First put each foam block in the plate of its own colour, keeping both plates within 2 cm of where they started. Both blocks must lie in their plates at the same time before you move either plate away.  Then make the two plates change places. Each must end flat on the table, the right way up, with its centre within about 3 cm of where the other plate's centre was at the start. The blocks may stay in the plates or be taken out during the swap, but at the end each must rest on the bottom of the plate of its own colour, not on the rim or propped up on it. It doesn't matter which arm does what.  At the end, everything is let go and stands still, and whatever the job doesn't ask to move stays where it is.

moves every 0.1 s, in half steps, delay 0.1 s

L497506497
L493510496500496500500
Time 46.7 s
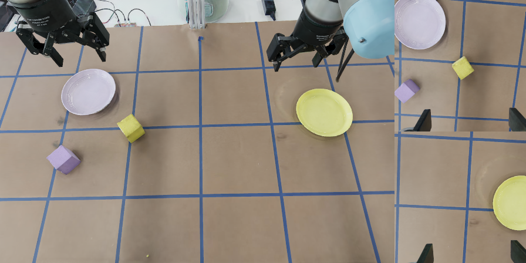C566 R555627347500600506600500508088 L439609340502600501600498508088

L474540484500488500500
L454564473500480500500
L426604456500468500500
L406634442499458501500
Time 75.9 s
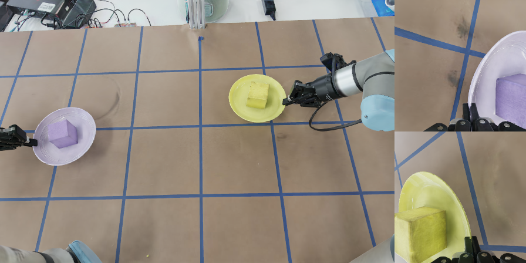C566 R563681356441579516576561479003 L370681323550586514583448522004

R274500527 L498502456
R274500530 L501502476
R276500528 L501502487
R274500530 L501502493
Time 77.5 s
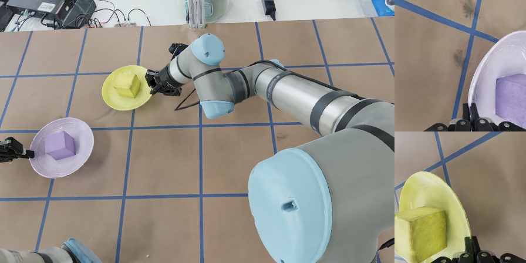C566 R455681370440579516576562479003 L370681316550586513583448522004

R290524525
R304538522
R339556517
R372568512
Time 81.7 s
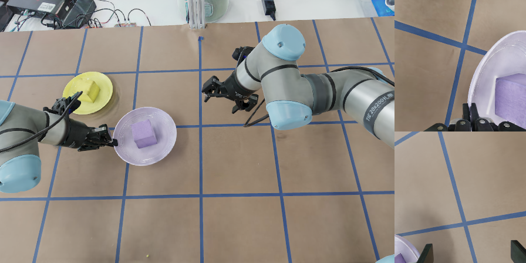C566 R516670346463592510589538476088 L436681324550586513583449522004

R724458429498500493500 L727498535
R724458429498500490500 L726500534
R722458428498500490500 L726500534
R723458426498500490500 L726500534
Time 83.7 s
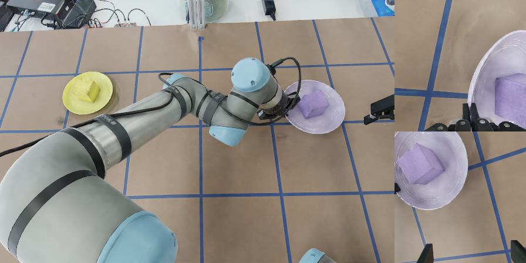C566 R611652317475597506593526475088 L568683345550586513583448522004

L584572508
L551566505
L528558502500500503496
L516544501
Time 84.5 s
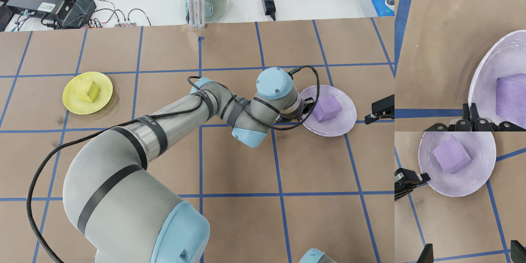C566 R611652317475597506593526475088 L581694347549586514583449522004

L500514497499500501522
L500506497499500501509
L499502496
L487480493
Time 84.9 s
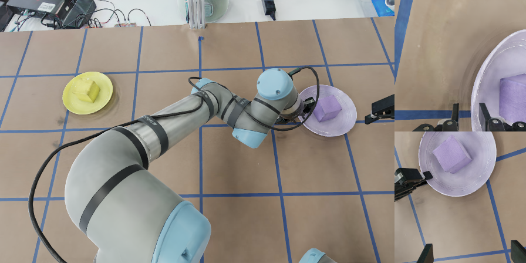C566 R611652317475597506593526475088 L581696347548586513584450522026

L476456491
L466424489
L459398491
L460378492501500499540
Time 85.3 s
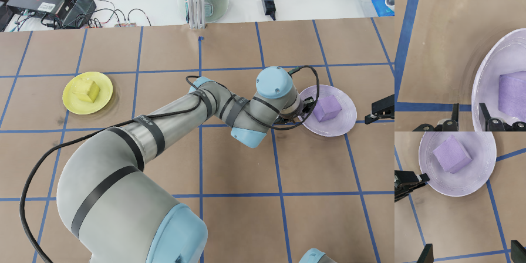C566 R611652317475597506593526475088 L579692346548587513584450522026

L463364492501500499540
L473384493501500499540
L480406495500500500540
L489438497500500500540
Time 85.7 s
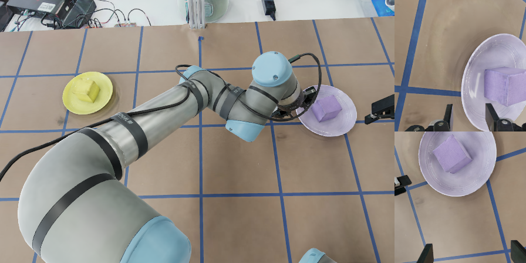C566 R611652317475597506593526475088 L575678345548587513584450522048

L493462499500500500533
L496476501500500500522
L497484503501500499521
L499488504501500499508
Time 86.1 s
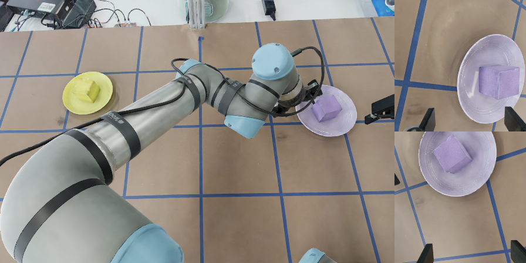C566 R611652317475597506593526475088 L574673344548587513584450522084

L499492504
L500494503
L499496501
hold
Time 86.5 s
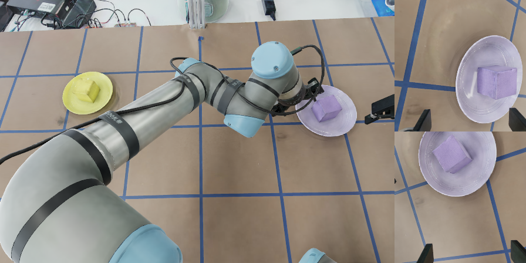C566 R611652317475597506593526475088 L573672345548587513584450522088

hold
hold
hold
hold
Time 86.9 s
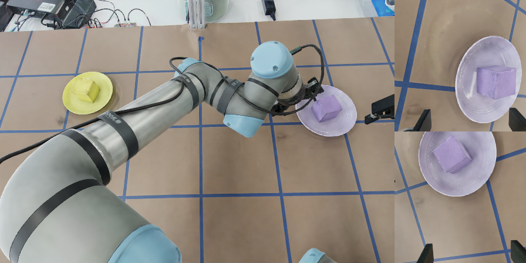C566 R611652317475597506593526475088 L573671345549586513584450522088

hold
hold
hold
hold
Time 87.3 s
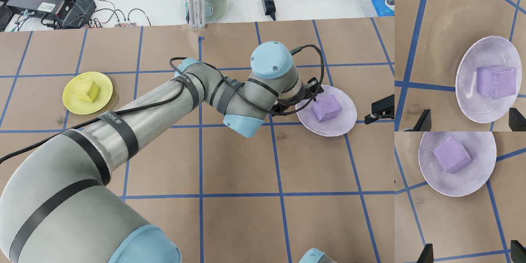C566 R611652317475597506593526475088 L573671345549586513584450522088

hold
hold
hold
hold
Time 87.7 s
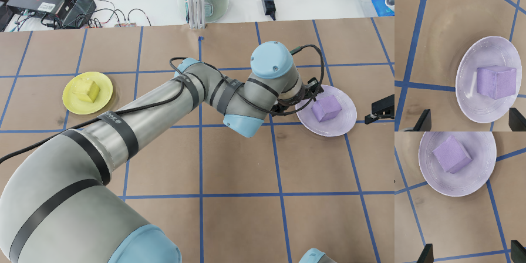C566 R611652317475597506593526475088 L573671345549586513584450522088

done
